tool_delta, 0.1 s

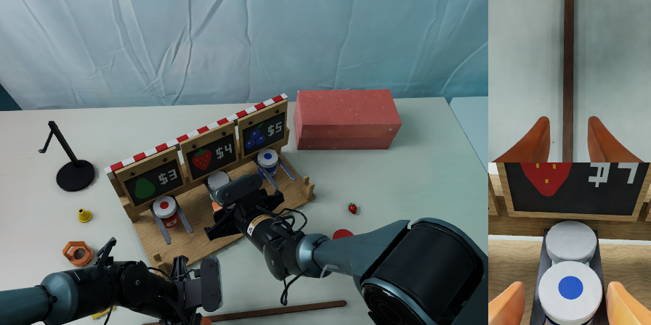R -28 648 384, -43 51 74, 86 0 51, 63. L -72 685 172, 43 90 5, 11 0 -99, 29. Camera 746, 0 80 60, 100 0 0

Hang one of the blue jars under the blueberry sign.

R505502506500502501501 L500500500500500500501
